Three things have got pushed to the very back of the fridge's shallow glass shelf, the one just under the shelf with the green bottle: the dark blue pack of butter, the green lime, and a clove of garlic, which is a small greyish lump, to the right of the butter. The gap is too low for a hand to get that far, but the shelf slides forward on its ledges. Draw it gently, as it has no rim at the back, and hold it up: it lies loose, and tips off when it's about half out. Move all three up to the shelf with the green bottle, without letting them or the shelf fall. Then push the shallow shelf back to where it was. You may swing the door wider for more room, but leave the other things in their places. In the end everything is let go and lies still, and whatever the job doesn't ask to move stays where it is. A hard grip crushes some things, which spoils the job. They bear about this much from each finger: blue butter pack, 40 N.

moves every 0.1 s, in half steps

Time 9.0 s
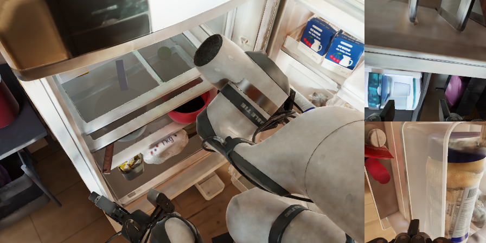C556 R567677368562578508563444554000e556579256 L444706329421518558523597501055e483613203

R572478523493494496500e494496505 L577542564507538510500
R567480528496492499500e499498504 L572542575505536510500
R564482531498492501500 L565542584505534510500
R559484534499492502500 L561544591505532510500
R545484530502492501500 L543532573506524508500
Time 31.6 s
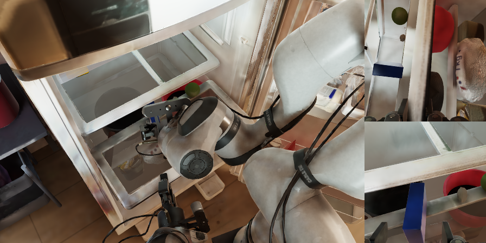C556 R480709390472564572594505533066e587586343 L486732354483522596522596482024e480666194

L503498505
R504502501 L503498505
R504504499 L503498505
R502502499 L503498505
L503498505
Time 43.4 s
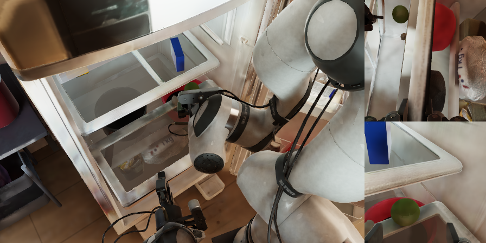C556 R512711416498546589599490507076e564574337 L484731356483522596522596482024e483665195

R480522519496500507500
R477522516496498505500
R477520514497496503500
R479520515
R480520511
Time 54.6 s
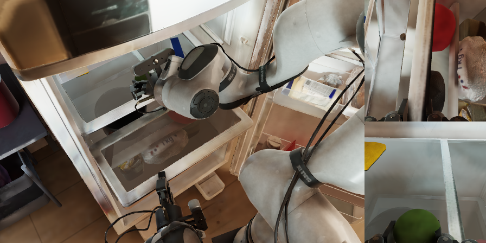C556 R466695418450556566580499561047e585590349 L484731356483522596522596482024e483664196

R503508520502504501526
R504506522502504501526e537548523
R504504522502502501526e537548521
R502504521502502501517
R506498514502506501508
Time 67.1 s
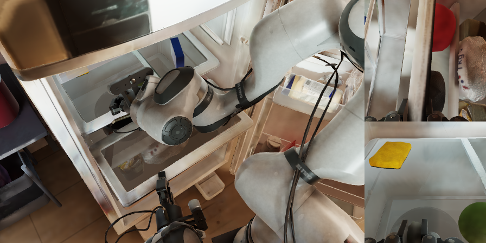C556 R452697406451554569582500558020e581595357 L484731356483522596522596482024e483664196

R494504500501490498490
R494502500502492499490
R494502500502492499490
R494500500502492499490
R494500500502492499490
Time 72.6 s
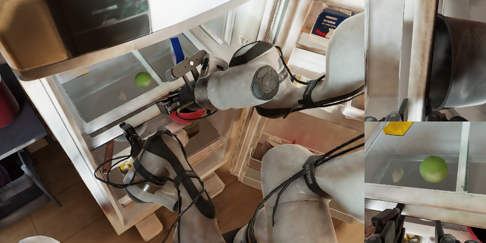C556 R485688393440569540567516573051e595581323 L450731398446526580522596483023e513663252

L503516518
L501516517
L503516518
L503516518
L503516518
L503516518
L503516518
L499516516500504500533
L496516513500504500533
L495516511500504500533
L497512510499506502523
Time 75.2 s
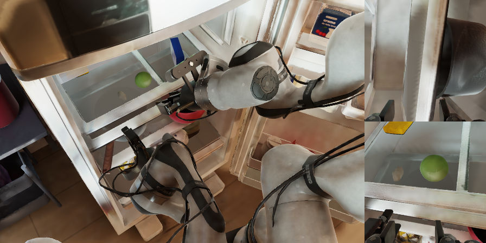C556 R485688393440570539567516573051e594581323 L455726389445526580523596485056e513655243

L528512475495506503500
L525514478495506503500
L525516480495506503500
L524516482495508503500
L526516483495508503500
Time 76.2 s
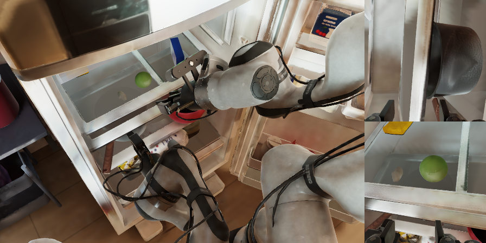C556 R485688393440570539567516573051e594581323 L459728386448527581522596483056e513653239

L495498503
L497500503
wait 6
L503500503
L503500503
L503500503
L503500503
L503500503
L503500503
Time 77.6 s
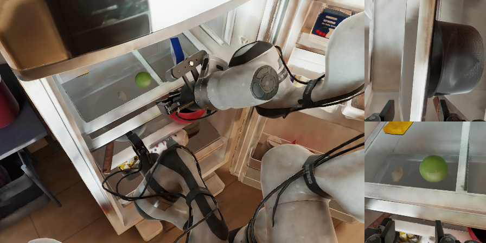C556 R485688393440570539567516573051e594581323 L458728386447526581522596483056e513653240

hold
hold
hold
hold
hold
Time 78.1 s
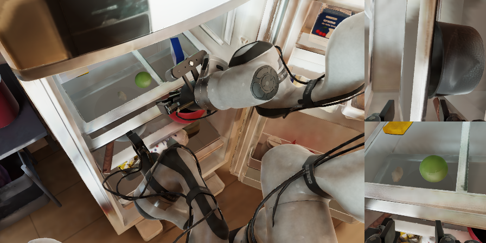C556 R485688393440570539567516573051e594581323 L458728386447526581522596483056e513653240

hold
hold
hold
hold
hold
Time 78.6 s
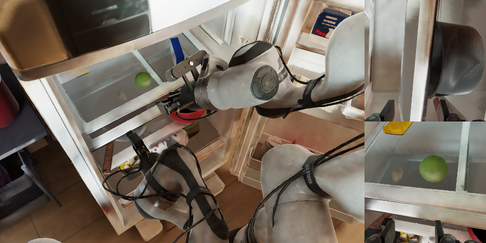C556 R485688393440570539567516573051e594581323 L458728386447526581522596483056e513653240

hold
hold
hold
hold
hold
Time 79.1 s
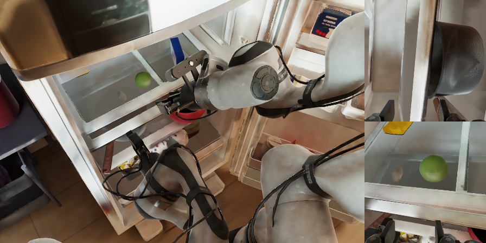C556 R485688393440570539567516573051e594581323 L458728386447526581522596483056e513653240

done
